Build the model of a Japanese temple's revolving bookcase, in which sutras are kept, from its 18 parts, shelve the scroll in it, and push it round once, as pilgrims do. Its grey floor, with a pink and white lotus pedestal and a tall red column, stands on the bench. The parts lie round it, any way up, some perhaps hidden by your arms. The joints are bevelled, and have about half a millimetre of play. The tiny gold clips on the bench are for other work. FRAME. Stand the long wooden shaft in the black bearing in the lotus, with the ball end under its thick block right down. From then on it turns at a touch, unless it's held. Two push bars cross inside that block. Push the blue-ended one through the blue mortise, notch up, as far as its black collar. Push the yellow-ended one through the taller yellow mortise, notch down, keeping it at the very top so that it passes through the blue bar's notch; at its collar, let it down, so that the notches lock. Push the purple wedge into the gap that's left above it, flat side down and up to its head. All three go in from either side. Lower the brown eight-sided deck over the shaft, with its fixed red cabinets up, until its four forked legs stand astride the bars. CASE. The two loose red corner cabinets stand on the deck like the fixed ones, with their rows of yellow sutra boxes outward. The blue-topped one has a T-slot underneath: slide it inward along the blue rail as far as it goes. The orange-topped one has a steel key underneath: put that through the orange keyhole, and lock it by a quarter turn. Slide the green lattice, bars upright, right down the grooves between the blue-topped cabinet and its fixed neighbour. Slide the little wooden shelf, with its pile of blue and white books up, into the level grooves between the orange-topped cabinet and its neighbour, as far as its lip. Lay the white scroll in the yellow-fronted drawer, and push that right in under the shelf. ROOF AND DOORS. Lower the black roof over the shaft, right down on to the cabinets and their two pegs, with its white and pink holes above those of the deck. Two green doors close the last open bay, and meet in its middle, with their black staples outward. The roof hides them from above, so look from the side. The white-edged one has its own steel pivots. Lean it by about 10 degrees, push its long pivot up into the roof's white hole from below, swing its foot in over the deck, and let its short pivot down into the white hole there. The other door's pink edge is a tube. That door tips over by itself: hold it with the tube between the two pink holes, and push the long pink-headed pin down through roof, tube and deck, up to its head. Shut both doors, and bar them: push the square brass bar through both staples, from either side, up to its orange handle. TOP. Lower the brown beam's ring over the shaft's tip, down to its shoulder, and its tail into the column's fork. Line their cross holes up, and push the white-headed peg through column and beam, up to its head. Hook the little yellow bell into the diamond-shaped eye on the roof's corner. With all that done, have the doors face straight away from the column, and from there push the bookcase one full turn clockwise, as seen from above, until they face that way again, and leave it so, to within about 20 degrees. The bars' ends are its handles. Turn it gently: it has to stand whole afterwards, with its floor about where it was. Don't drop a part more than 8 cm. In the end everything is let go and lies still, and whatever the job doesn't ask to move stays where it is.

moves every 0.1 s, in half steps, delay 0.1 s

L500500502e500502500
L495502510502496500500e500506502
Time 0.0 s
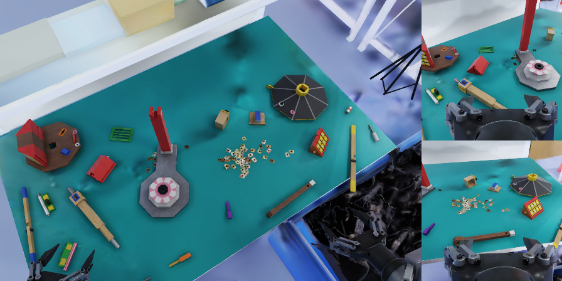C563 R582690295469559575592499539090e597647150 L421690274512559580599499486090e439641128

L490506519506492500500e500510506
L488510527508490501500e499516510
L485512533508486501500e499522514
L485514539510482501500e499526516
L487516543510480501500e496530520
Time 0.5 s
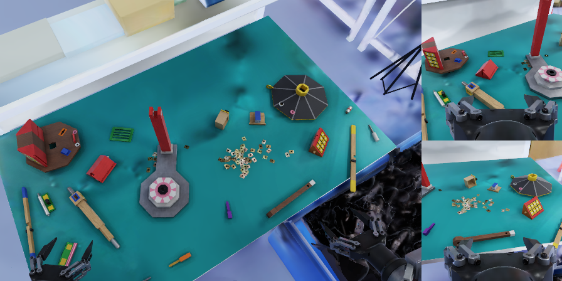C563 R582690295469559575592499539090e597647150 L417691280503554584600501495090e439645130

L487520543510478499500e496534522
L488520545512476499500e496536526
L491524543512474499500e496536528
L497526540510474499500e496538530
L501528534508474497500e495540534
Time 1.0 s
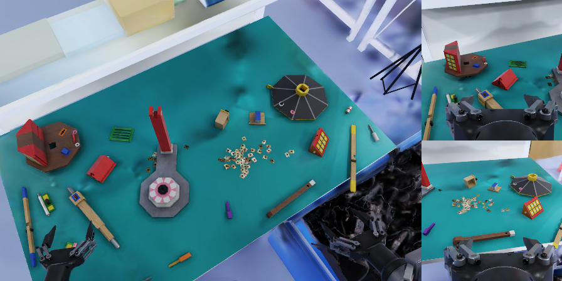C563 R582690295469559575592499539090e597647150 L412696290483546587598501518090e438653135

L506530531506472496500e495540536
L510532525504472496500e495540538
L519530520504474496500e495538538
L521530510502474496500e493534538
L526532504500474496500e493534540
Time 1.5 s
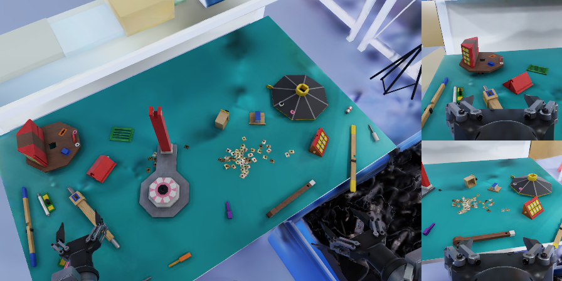C563 R582690295469559575592499539090e597647150 L412703295461542582590499543090e437662144

L530530498500476498500e495532540
L535530493498478498500e495530538
L535528487496480498500e495526538
L533522485496482498500e495524536
L531520482496484498500e495522534
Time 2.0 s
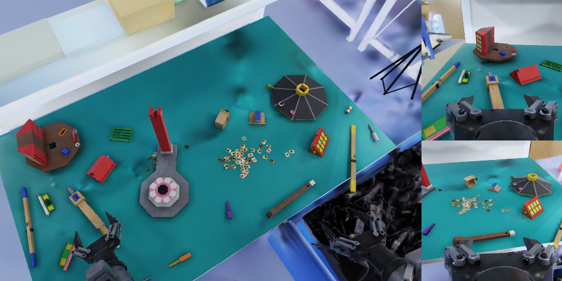C563 R582690295469559575592499539090e597647150 L418710293445544571578498562090e436669153

L529518482496486500500e496520530
L525516484496488500500e496516528
L521512486496490500500e496512522
L517508489498494500500e497508516
L510504495e499504508
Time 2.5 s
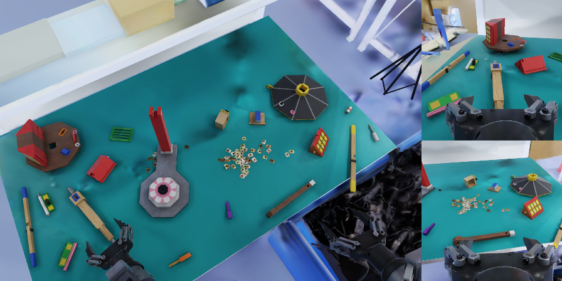C563 R582690295469559575592499539090e597647150 L424713288437546562570500571090e435673159

L502502498e500502504
hold
hold
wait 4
L485518515500498500460
L470536530500498500460
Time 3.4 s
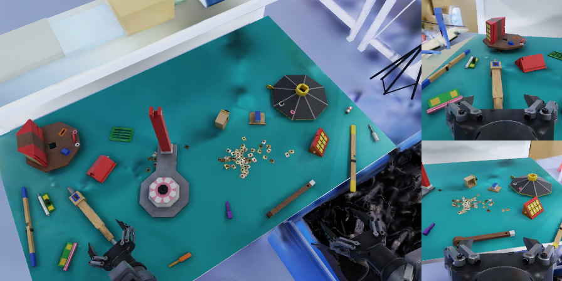C563 R582690295469559575592499539090e597647150 L425714288437547562570500571085e435674160

L461544537500498500460
L461542535498500500475e502512522
L470532526498500500487e503510516
L479524516500498500495
L491514509
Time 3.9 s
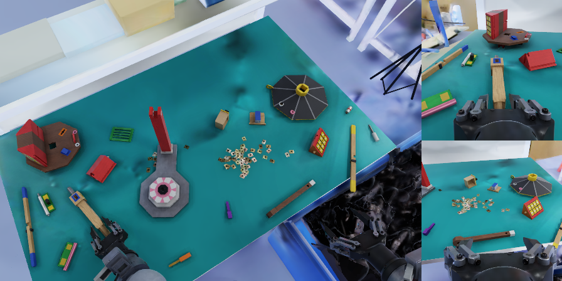C563 R582690295469559575592499539090e597647150 L417723295436547561569501572038e435676165

L496508506
L502502502500502498463
L502502502500502498463
L500500500500500498475
L500502500500500500479
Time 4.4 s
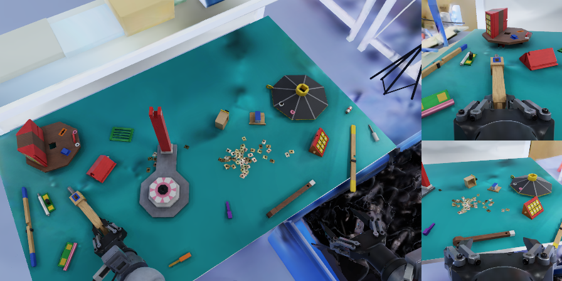C563 R582690295469559575592499539090e597647150 L416724296436547561569500572022e434676166

L502502500500500500479
L502502500500500500479
L502490500
L502480500
L500446500
L498422500
L498440504
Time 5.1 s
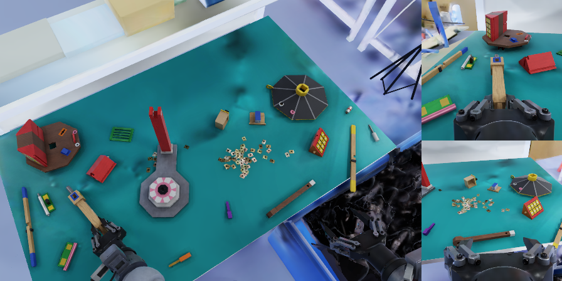C563 R582690295469559575592499539090e597647150 L416718296436547561570501572022e434676166

L498476502
L496498500
L496498500
L498496500
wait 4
L490494505502504506490e488494497
L471478518504518520490e455476488
L457462533509536539490e414450477
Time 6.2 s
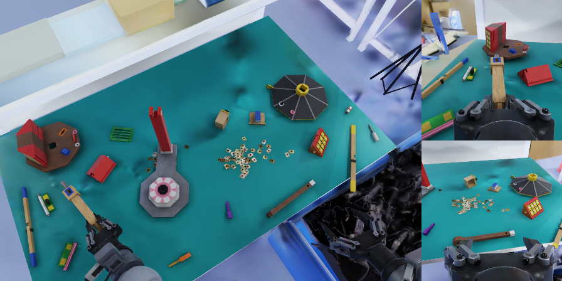C563 R582690295469559575592499539090e597647150 L415711297437544564572502570022e430674165

L460450543508554553490e381424477
L490452545503572562490e367400481
L527466540499584566490e366384495
L561496521489588561490e377380510
L572524498482582555490e398386522
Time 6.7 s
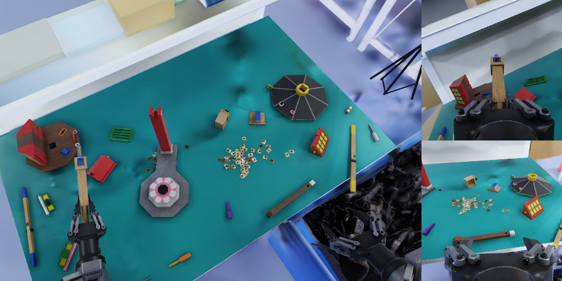C563 R582690295469559575592499539090e597647150 L415700309472515595589541520022e403654162

L564534483483568543490e424406524
L538532481488542525490e456442519
L511516489495516510490e483476509
L502506496
hold
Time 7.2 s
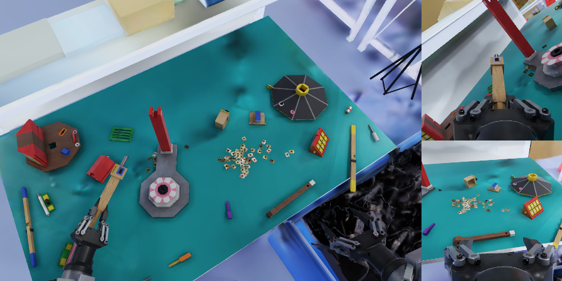C563 R582690295469559575592499539090e597647150 L426704307508522597576562480022e388636167

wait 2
L502494504500504504490e496494504
L509470515505516512490e483478511
L520436530510530525490e470458524
L537410537513546537490e457436539
L561396537516560549490e450418552
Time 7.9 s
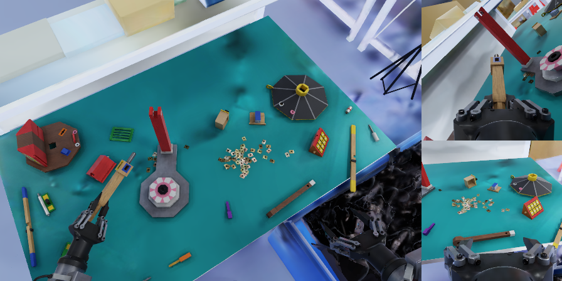C563 R582690295469559575592499539090e597647150 L430697310521520596563572471022e384630170

L582398529517572562490e450404568
L597414514514580571490e453392583
L602436498514586581490e462384595
L598460484513588589490e475382606
L578478480516586596490e489378617
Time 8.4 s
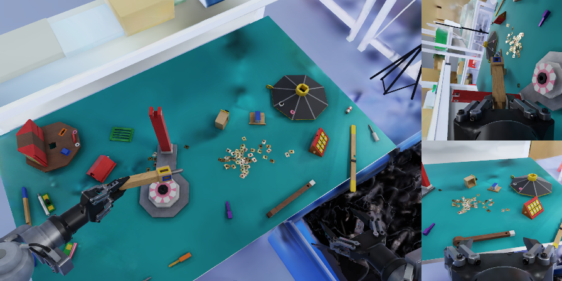C563 R582690295469559575592499539090e597647150 L452679313563539567482591463022e373606190

L562490483518584598490e504384625
L537494495522578596490e519396620
L527484516527570588490e529410615
L522476530530562581490e538422607
L525466538531554569490e541436594
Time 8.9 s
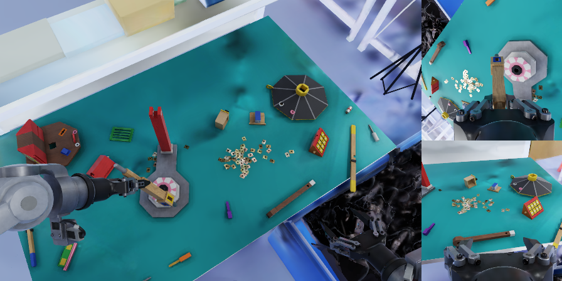C563 R582690295469559575592499539090e597647150 L462677312545581537411541517022e376580218

L527464540528544554490e538452577
L528468532523532540490e532468557
L518478522514518523490e519482534
L511490507505508508490e509494513
L502498502
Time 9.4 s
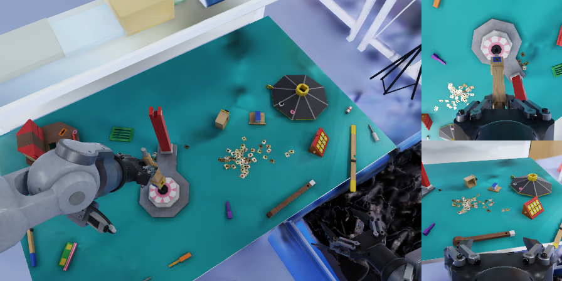C563 R582690295469559575592499539090e597647150 L467670319524587543412500548022e383570234

hold
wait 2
L500518500
L502538500
L500544498
L498538500
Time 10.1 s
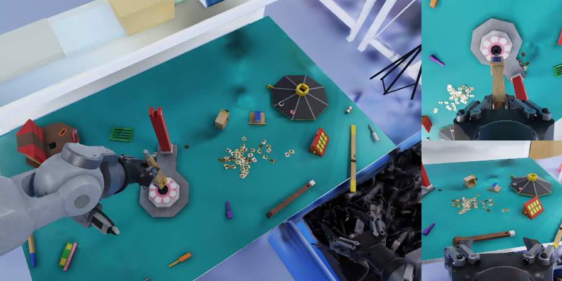C563 R582690295469559575592499539090e597647150 L467674319524587544413500549022e384571236

L498526502e511490513
L498522500e511486513
L498522500
L498524502
L498522500
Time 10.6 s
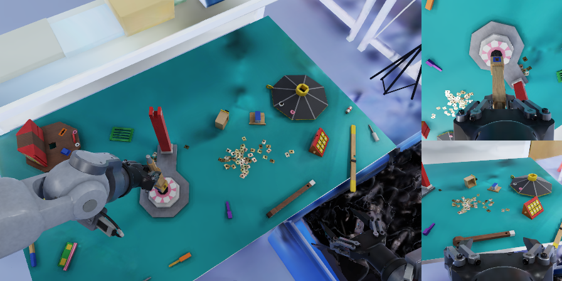C563 R582690295469559575592499539090e597647150 L467681319524587544413500549022e385570239

L498518500
L498516500
L498516500
L498514500
L498512502
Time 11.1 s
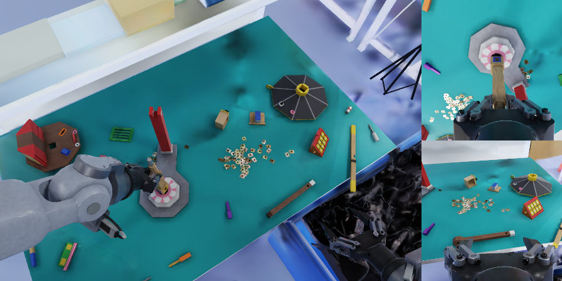C563 R582690295469559575592499539090e597647150 L467685319524587544413500549022e386572241

L498512502
L498512500
L498508500
L498504500
hold
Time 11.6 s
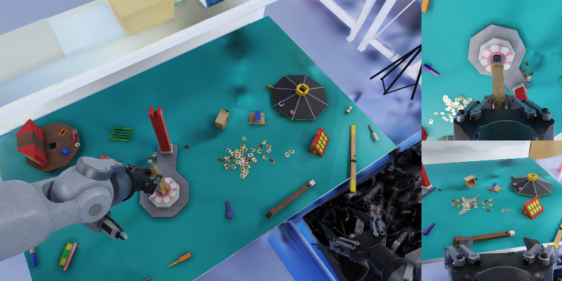C563 R582690295469559575592499539090e597647150 L467687319524587543413500549022e386573242

hold
L498502502500498500514
L498502502500498500507
L500500500500500500505
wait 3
L498490494
L495480490
